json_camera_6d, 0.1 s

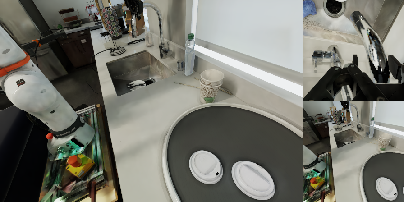R -92 -504 731, 10 40 91, -70 -63 35, 51. Camera 435, -15 -72 -67
{"arm": {"position": [-0.092, -0.504, 0.731], "rotation": [-0.712, 0.668, -0.216, -0.695, -0.630, 0.347], "gripper": 0.051}}

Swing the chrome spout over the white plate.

{"arm": {"position": [-0.093, -0.503, 0.732], "rotation": [-0.710, 0.671, -0.214, -0.697, -0.627, 0.348], "gripper": 0.050}}
